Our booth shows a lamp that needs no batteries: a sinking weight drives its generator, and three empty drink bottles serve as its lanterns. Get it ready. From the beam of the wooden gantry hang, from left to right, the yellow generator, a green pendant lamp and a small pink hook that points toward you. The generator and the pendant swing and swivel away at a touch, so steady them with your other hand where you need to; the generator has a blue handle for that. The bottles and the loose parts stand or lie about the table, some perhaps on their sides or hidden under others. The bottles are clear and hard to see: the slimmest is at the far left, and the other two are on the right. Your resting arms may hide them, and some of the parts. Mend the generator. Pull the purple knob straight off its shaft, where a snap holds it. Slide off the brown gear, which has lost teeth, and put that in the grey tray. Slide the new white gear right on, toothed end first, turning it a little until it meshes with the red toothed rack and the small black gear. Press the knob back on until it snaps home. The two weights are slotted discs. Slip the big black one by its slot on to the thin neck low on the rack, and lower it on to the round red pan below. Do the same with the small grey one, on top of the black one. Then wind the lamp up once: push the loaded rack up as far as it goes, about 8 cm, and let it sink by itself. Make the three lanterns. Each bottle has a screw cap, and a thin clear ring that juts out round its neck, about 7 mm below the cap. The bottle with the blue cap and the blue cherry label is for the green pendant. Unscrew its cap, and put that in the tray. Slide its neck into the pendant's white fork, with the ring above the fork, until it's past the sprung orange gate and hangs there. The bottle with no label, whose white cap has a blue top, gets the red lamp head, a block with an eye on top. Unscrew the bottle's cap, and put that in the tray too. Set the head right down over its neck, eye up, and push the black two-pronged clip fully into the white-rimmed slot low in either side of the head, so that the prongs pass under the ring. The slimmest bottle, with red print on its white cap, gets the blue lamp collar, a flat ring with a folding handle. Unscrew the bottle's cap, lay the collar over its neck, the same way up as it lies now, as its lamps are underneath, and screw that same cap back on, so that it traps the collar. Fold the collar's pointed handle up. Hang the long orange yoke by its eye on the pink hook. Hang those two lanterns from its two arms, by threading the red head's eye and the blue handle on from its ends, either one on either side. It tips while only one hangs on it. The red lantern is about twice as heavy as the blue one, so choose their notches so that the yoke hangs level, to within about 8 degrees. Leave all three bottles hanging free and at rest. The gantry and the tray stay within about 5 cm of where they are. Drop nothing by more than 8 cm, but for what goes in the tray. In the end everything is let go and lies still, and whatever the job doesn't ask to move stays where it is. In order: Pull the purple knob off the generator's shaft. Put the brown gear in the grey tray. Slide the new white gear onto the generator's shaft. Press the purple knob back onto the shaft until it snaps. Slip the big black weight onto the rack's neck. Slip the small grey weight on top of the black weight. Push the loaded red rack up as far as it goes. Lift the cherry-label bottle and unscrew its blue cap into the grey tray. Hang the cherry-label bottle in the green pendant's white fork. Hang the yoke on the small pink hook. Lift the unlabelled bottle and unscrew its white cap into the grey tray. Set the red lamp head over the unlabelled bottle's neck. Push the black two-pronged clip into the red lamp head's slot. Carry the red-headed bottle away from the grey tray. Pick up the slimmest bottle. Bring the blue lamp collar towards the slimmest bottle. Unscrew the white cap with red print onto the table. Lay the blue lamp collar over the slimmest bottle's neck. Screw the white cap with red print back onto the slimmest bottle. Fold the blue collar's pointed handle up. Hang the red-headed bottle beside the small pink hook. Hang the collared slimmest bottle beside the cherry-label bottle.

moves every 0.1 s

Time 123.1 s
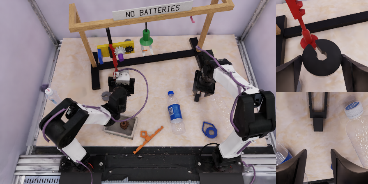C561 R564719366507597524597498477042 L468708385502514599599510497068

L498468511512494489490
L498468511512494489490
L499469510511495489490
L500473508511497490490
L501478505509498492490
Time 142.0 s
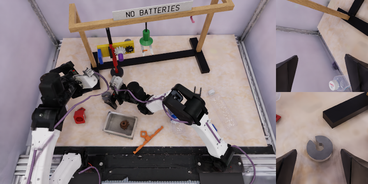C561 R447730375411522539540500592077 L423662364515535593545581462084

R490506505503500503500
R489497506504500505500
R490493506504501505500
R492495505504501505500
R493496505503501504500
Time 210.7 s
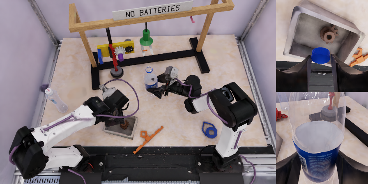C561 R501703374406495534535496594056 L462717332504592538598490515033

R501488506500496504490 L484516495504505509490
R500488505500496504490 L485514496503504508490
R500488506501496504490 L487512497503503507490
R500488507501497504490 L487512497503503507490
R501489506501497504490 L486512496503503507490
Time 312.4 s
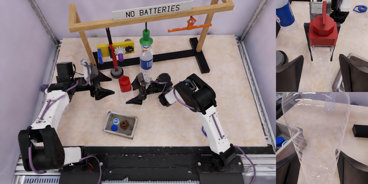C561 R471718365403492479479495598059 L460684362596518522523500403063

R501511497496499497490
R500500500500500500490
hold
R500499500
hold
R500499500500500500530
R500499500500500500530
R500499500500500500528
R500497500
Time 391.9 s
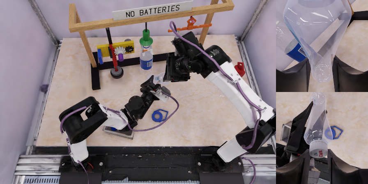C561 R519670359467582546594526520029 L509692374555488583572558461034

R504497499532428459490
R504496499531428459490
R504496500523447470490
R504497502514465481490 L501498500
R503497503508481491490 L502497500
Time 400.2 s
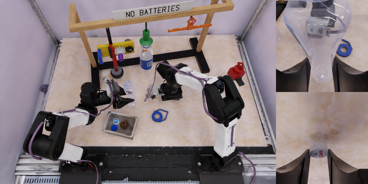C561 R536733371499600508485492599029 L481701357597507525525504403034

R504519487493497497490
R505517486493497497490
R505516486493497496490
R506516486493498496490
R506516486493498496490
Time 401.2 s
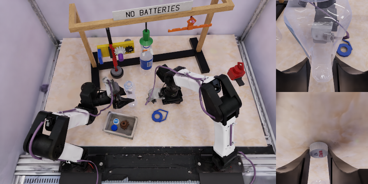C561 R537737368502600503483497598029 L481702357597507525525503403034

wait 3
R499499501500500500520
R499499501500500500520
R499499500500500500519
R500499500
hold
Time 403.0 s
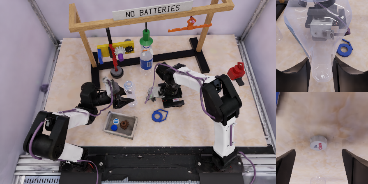C561 R537734368502600502483498598082 L481702357597507525525504403034

R490465487495496519500
R487474484494494523500
R487483485493494526500
R486491482492493527500
R484495480491493527500
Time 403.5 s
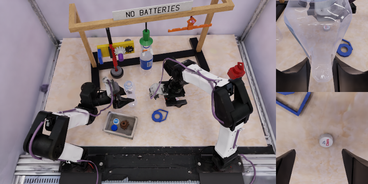C561 R533726363477597493477502597082 L481701357597507525525504403034

R481494482492492529500
R479492484493492530500
R479490484494493531500
R479489484494493531500
R478488484494493531500
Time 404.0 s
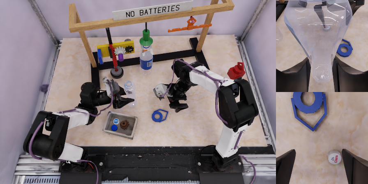C561 R529726357454587481470505595082 L481701357597507525525504403034

R479488486494493530500
R480488487495494528500
R483489488496495525500
R487492489496496519500
R489493490496497517500
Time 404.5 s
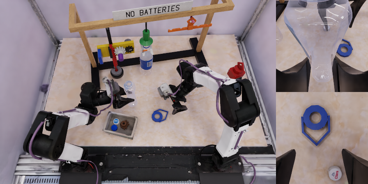C561 R523724353434570473463501593082 L481701357597507525525504403034

R490494490495497516500
R491496488494497517500
R492498486492497516500
R494499487493499513500
R496499489494500510500
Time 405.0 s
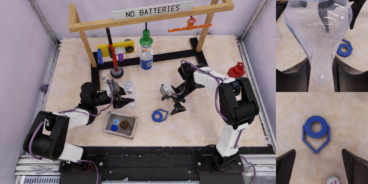C561 R521723352427561469459497591082 L481701357597507525525504403034

R497498491495501507500
R498498494496501506500
R499498495496501505500
R499498495496501504500
R500499495496501503500
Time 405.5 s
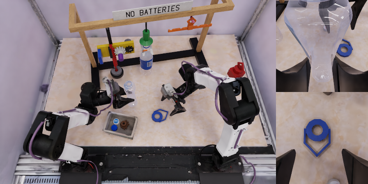C561 R520722351424557468459497591082 L481701357597507525525504403034

R500500495497501502500
R500501496
hold
hold
hold
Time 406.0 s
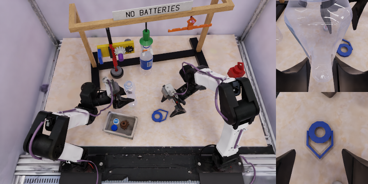C561 R520723349423555467460499592082 L481701357597507525525504403034

hold
R495512499
R490522498
R488527497
R484525498
R482519500
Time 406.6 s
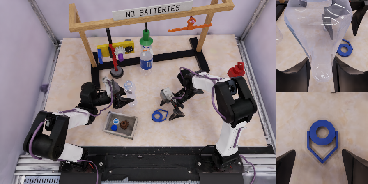C561 R519729348423555466460501592082 L481701357597507525525504403034

R482515501
R485512502
R487510501
R487508500
R487507499
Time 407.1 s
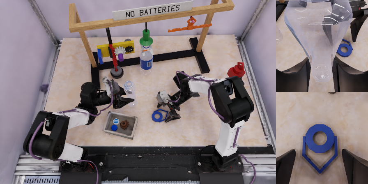C561 R515734347423555467460499592082 L481701357597507525525504403034

R487506498
R487507498
R489505499
R491504500
R493502501
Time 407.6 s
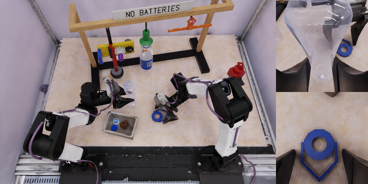C561 R512735346423555468460499592082 L481701357597507525525504403034

R495502501
R495502500
R495502499
R496501499
R498501499
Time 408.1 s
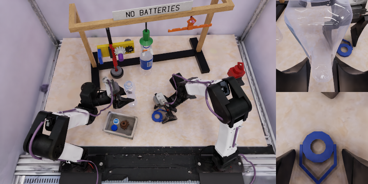C561 R511736346423555468460498592082 L481701357597507525525504403034

hold
hold
hold
R501500500500501500460
R501501500500501500460
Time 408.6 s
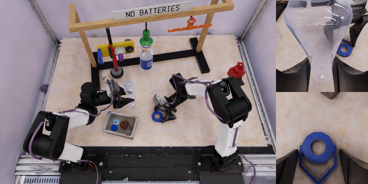C561 R511736346423555468461498592072 L481701357597507525525504403034

R501501500500501499460
R501500501500500499460
R502500501500500499460
R502500501500500499460
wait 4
R501481501
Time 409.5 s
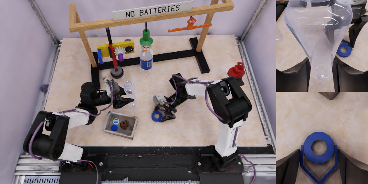C561 R511736346422554468461499592064 L481701357597507525525504403034

R500462500500501499490
R496443501501507499490
R490426504503513502490
R485423505503520503490
R482429503501524503490
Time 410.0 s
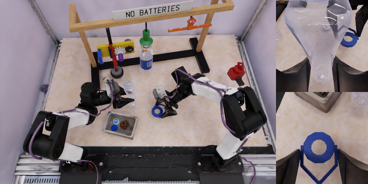C561 R510717346420556477471498596064 L481701357597507525525504403034

R482439504499527502490
R482445504498528501490
R481445507498529502490
R481443509499530502490
R481438511501531503490
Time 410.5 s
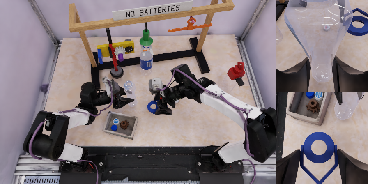C561 R505700343419559498500503600064 L481701357597507525525504403034

R480432515503532504490
R480426517505533506490
R482425516505533506490
R485427514504533506490
R487429512503533506490
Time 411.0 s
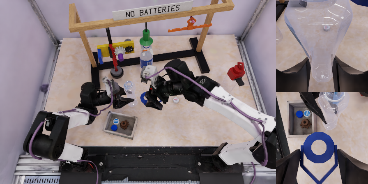C561 R498679344423559525531500595064 L481701357597507525525504403034

R488430512503534505490
R489432512502534505490
R493452513502527504490
R498473513501519504490
R504489512501513503490
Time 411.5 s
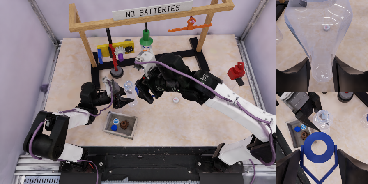C561 R494663345433559545555500583064 L481701357597507525525504403034

R501489510502508504490
R497485510504506505490
R495484509504504506490
R494484508505503506490
R493483507504502506490
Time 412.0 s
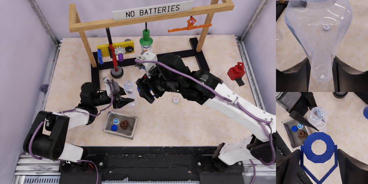C561 R495663346436559548560500580064 L481701357597507525525504403034

R493485505504501505490
R495488503503500504490
R497495501
hold
R500502498
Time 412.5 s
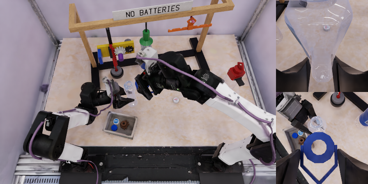C561 R494659348434554551561500579064 L481701357597507525525504403034

R500503498
R500503498
R501503498
R501503498
R501503498
R501503499
R501503499
R501503499
R501503499
R501503499
R501503499
R501503499
R501502499
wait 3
R496503502504499505490
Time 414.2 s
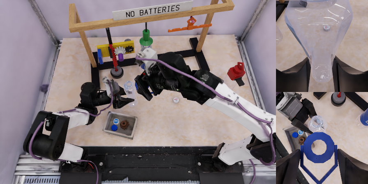C561 R494660348434555551561500579064 L481701357597507525525504403034

R491506504509499510490
R487507506513499515490
R482497510518499520490
R477485513521499524490
R476480515523500526490
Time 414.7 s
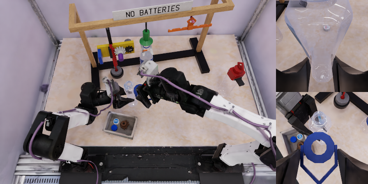C561 R491672347428543554559499581064 L481701357597507525525504403034

R476478516522500525490
R479477516519501522490
R484474515516501519490
R486474514513501515490
R487477514511502512490
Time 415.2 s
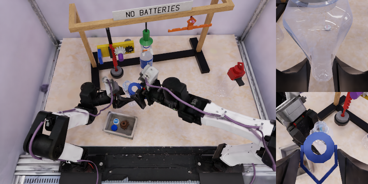C561 R486673350422523558559498581064 L481702358596507526526503404034

R488481513509502509490
R490489512506502506490
R491496511504501503490
R492500510503501502490
R494500508503501501490
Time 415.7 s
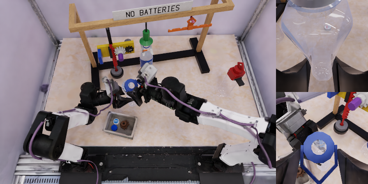C561 R483671352421517559559498581064 L481702358596507526526503403034

R496497507503501502490
R498495506503501502490
R498495506503501502490
R498497506503501501490
R499497506
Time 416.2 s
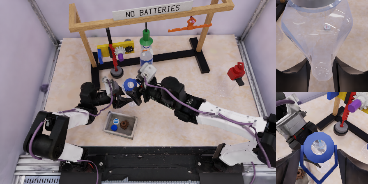C561 R482670353421516559559497581064 L481701358596507526526503403034

R499498505
R500499504
R500499503
R501500502
hold
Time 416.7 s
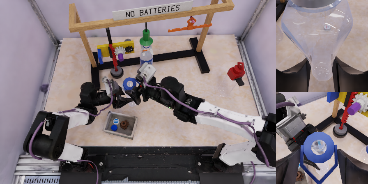C561 R481670353420514559559496581064 L481701358596507526526503403034

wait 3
R499502501499500499490
R497502501499500498490
R495502502500500497490
R494501502500501496490
R494498503500501496490
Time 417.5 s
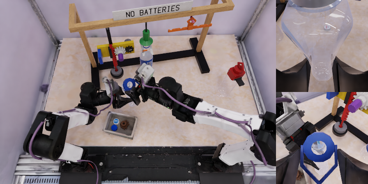C561 R481672354421516559559495580064 L481701358596507526526503403034

R494495504501501496490
R494494503501501496490
R495495503501501497490
R495496503
R495496504
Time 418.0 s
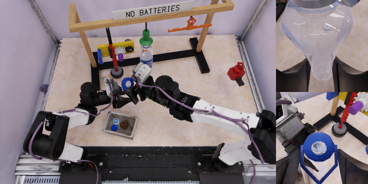C561 R479672355422518560559493580064 L481702358596507526526503403034

R494496504
R500500500500500500490
R500500500
L501499498
hold
R502500498500500498490
R503499497500499495490
R504498496498500493490
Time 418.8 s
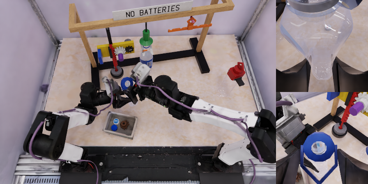C561 R479672356422518560559492580064 L480702358596507527526503404034

R506496495496500491490
R506494495495500489490 L499499500502501501490
R505491496494499489490 L496500502503501503490
R504490497494498489490 L493500505505501506490
R502490498495498490490 L490500508506501509490
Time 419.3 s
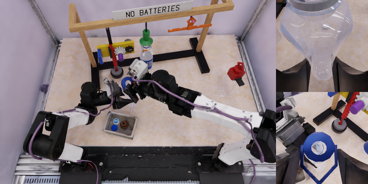C561 R479670355423527558558490581064 L481702357597508523523506403034

R500496498495497491490 L488498511507501510490
R499499497496496491490 L487499510507501511490
R499500497496495493490 L487503508504501511490
R499499498497495493490 L488505506503501511490
R498498498497495494490 L488503506503501510490
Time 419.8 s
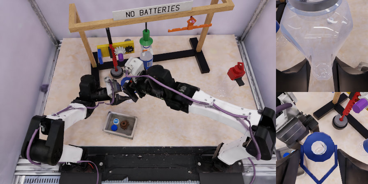C561 R479670355425537555555488583064 L478701360596517521517519403034

R498496499497496495490 L488503505502500509490
R497496500498496496490 L489503503501499507490
R499495499498497498490 L491502501499499505490
R500494499499497499490 L493501501499498503490
R500492500 L494499502
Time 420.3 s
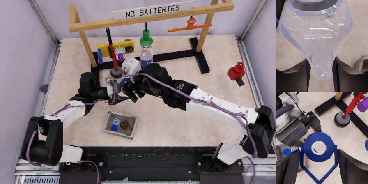C561 R478672355426542552552487584064 L476703361595523519514522404034

R500490500 L495497503
R500490501 L495496503
R500490501 L496496503
R500491501 L497497503
R500495500 L498500503
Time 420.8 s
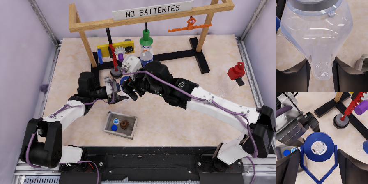C561 R478669355425541552552487585064 L475701361595523520515522404034

L498502502
L499502502
L499501502
L500501502
hold
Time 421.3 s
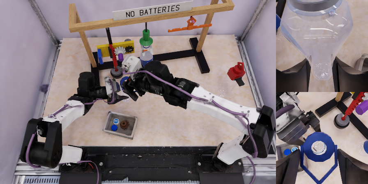C561 R478670355425541551551488585064 L475702361595524521516522404034

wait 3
R499501499
R499503499501501501490
R498504499502501502490
R498505499502502502490
R497506500502502502490
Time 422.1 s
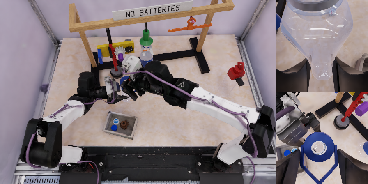C561 R478669355424540551551488585064 L475702361595524521516522404034

R498506501
R497506501501502500490
R496507501500502498490
R496508501497502494490
R496506501495503491490
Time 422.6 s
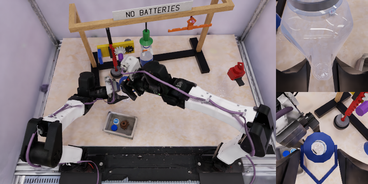C561 R477671356426542552551487585064 L475702361595524522516522404034

R498503500493503488490
R500502498493504487490
R501503498493504487490 L500500498
R502505498492504486490 L500501498
R503506497492504486490 L500501498
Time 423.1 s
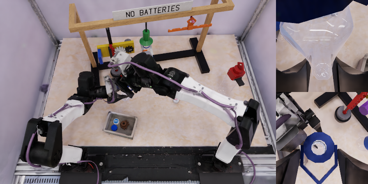C561 R476671357433556548550487585064 L475701362594524523517523404034

R504508497492505486490 L500501497
R505510497494505488490 L500501497
R505512498495505490490 L501501497
R506515498497504493490 L501501497
R506517498497504495490 L501501498
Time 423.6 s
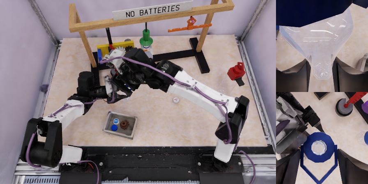C561 R475671357440566545550487586064 L474701362594524523517522404034

R505517498498504496490 L501501498
R505517498498504496490 L501501498
R505516498498504496490 L501501498
R505516498498504496490
R505516498498504496490
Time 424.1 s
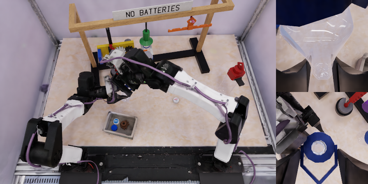C561 R475671357440566545551487585064 L474702362594525522517521404034

R500500500500500500490
R500500500500500500490 L501496500
L501495501
L501495501
R501499499 L501495501
R501499498 L501495501
R502500497 L501495501
R502500496 L501495501
R503501495 L501496501
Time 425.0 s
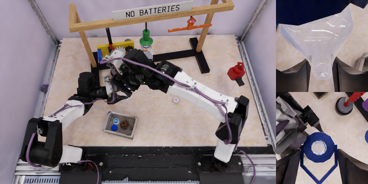C561 R475672357440566546552487585064 L474703362594525523517521404034

R503502495 L501497500
R504503494 L501497500
R504505494 L501498499
R504505494 L501498499
R504505494
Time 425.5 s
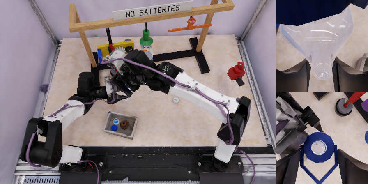C561 R475672357439565546552487585064 L474702362594524523517522404034

R504505494
R504505495
R504505495
R503505496
R503505496
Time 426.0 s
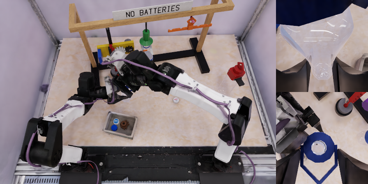C561 R476671357439564547552487585064 L475702361595524521516522404034

R503505497 L499499501
R503505497 L499499501
R503505497 L499499501
R503505497 L499499501
R503505497 L499499501
R503505498 L499499501
R502505498 L499499501
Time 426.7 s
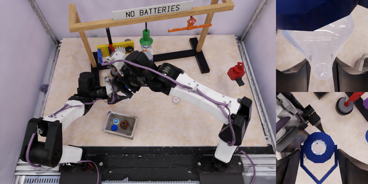C561 R476672356440566546551487585064 L475702361595524521516522404034

R502503499
R499499502 L499500502
R495493504502500503490 L498505504
R495492504502500503490 L498506504
R494492504502500503490 L498505504
R495493504502500503490 L498506503
R495492504502500503490 L499506503
R495492504502500503490 L499506503
